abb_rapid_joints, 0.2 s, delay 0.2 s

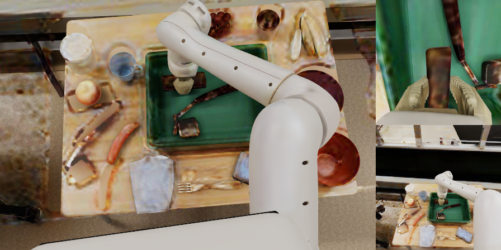R joints -6 61 54 59 -43 77 -48, 650 -70 50, 0 0 -100, -100 3 0, 40. Camera 134 -12 1250, 31 -4 -95, -13 -99 0
MoveAbsJ [-6.1,60.7,53.8,59.4,-42.7,77.4,-48.1], vmax, fine, tool0;
g_MoveTo 39.9;

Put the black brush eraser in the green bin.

MoveAbsJ [-6.0,61.6,53.5,59.3,-43.3,76.6,-48.0], vmax, fine, tool0;
g_MoveTo 0.0;
